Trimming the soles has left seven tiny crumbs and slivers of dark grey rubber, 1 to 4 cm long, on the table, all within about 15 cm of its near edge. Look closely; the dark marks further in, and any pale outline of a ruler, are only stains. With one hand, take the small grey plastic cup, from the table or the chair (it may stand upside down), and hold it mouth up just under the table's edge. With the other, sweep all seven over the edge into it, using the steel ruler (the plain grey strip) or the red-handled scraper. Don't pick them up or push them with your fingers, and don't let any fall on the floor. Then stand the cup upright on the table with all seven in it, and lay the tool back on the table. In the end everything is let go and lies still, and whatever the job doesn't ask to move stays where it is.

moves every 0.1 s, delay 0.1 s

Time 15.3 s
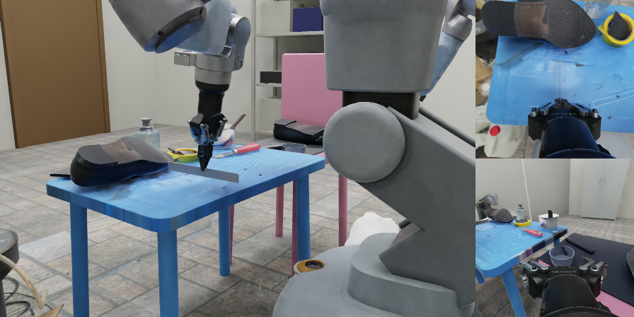C513 R559563598406534504505502600100e665461564 L480560482487598512558498582002e475482384

R503501509 L495506492
R500498506 L497508494e491484500
Re506514483 L499509494e489482502
Re508518477 L496506494
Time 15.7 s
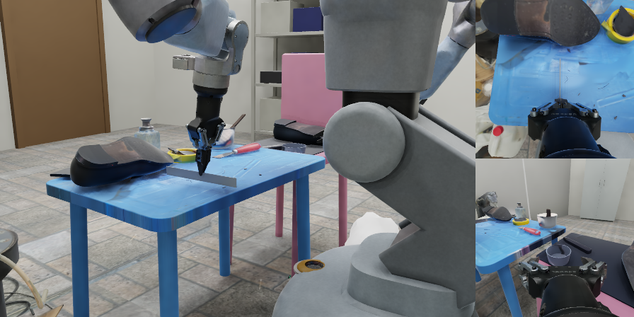C513 R560564600406534505505501600100e667466558 L479562481487599511558499581002e473479385

R500499503 L497506495
R499498503 L498505496
Re504515481 L499505496499499500514e494490503
R502502499e506519475 L499506496499499500505e492488503
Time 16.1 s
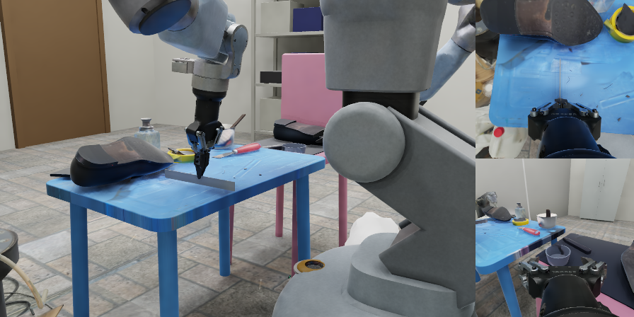C513 R560564600406534505506500600100e669470553 L479564481487599510558499582004e472477385

R500499502 L497503496
L499502496
L499501497
L499501497
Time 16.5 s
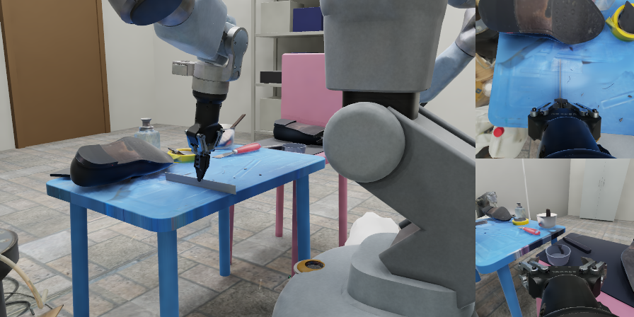C513 R560564601406534506507500600100e670473549 L479565481486599510558500581003e470475386

L499501497
L499501497
L499501498
L499501498
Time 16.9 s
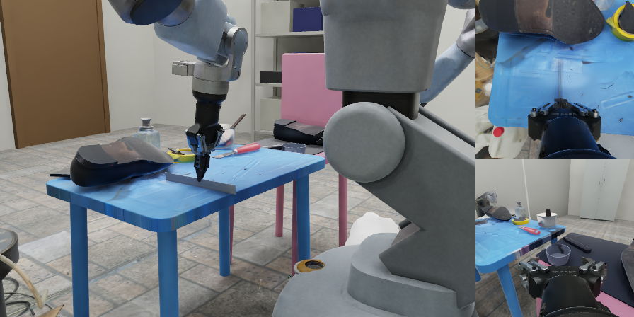C513 R560564600406534506506500600100e670473548 L479565480486599510558500582003e470475386

L499500498
L499500498
hold
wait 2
L500500500500500500496
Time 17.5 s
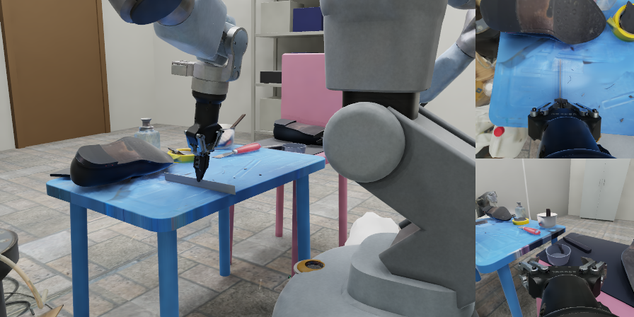C513 R560564600406534506506500600100e670473548 L478565480486599510558500582003e470475386

hold
L502500502
L504500505500500500509e493495508
L508500511e491496515
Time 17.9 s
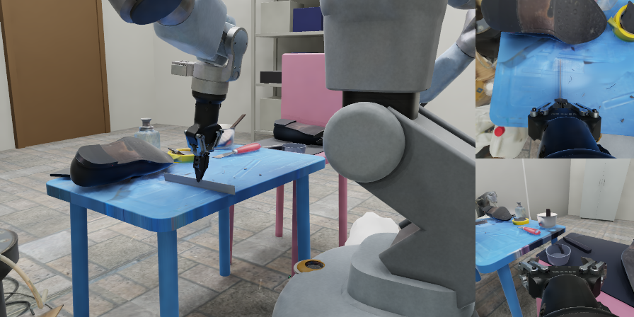C513 R560564600406534506506500600100e670473548 L478565480485599509557501582003e469475387

L511500516
L512499518
L512499518
L513499518e490499522
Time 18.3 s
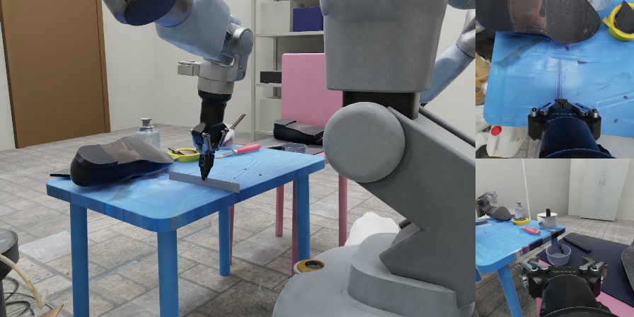C513 R560564600406534506506500600100e670473548 L482565485486599509557501582003e467475393

L512499518e489495524
L511499518
L511499518
L512499518
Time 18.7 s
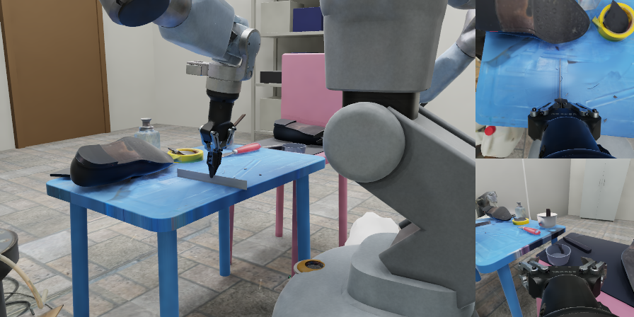C513 R560564600406534506506500600100e670473548 L486565490486599509557501582003e464474401

L512499518e491494526
L513499518e490490527
L511499518
L512499518
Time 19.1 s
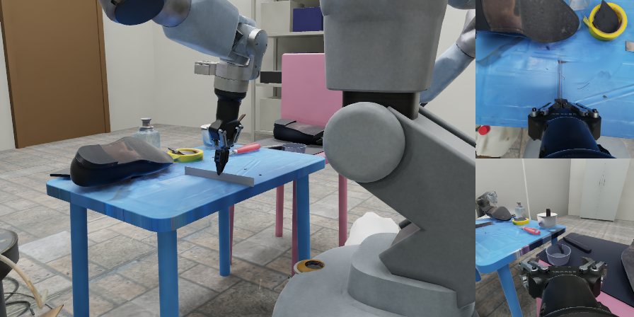C513 R560564600406534506506500600100e670473548 L490565496486599509557501582003e462473410

L512499517
L512499517e493490527
L512499517e492485529
L510499517
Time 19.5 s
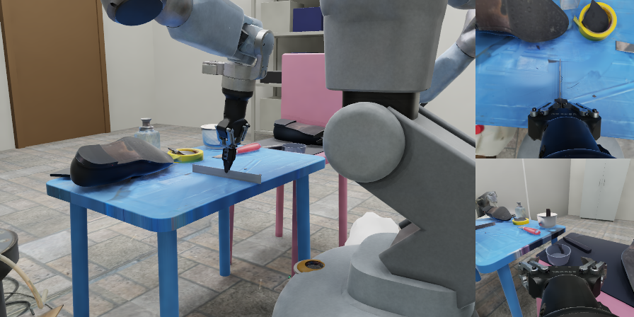C513 R560564600406534506506500600100e670473548 L494565501486599509557501582003e460472418

L511499518
L512499518e497492527
L513499517e497488529
L511499517
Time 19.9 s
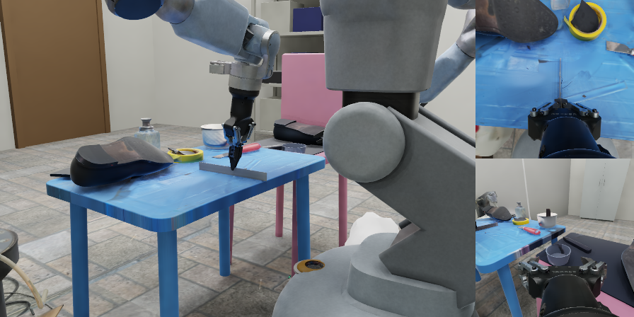C513 R560564600406534506506500600100e670473548 L497565507486599509557501582003e459469427

L511499517
L512499517e500493526
L513500517e501491527
L512500518
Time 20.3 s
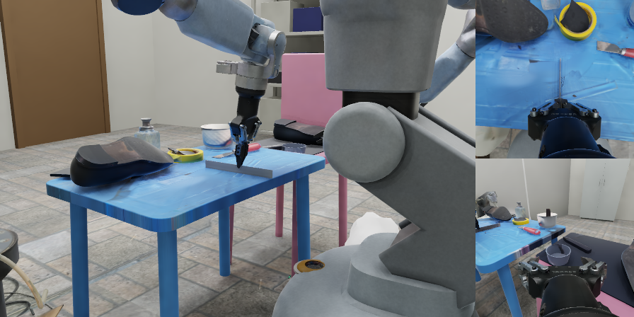C513 R560564600406534506506500600100e670473548 L501565513486599509557501582003e459467436

L512499517
L509499511
L509499510e502495515
L509499512e502494517
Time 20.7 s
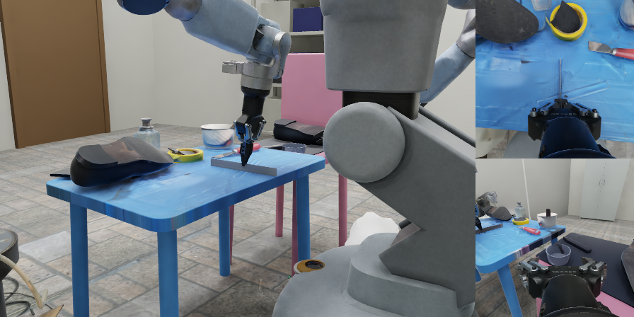C513 R560564600406534506506500600100e670473548 L504565516486599509557501582003e460466442

L509499513
L505493506
L503486501
L502488502
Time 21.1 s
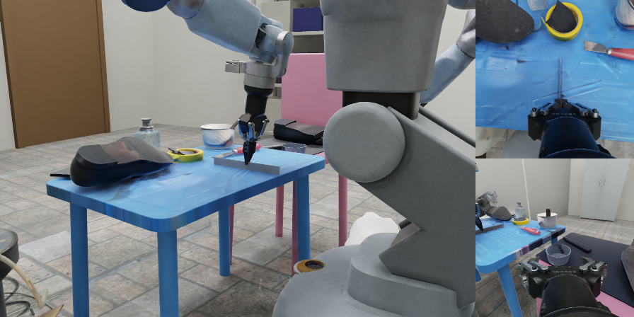C513 R560564600406534506506500600100e670473548 L505563518486599509557501582003e461465445

L500494502
L501498501
L502498501
L502498502
L502498502
L501499502
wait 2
R491504501500500503500 L499500501500504500500
R482509501501500506500 L497500501500507500500
